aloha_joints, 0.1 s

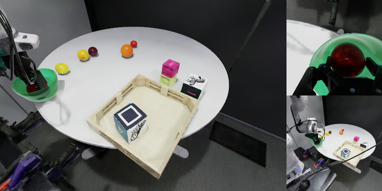R joints 9 17 10 -154 -18 171 29, 364 151 46, -1 0 -100, -15 99 0, 81. Camera 249 -425 444, 58 37 -72, 55 -84 1
[0.151, 0.296, 0.172, -2.696, -0.312, 2.978, 0.501, 0.91]

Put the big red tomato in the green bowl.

[0.160, 0.297, 0.164, -2.701, -0.320, 2.989, 0.513, 0.99]
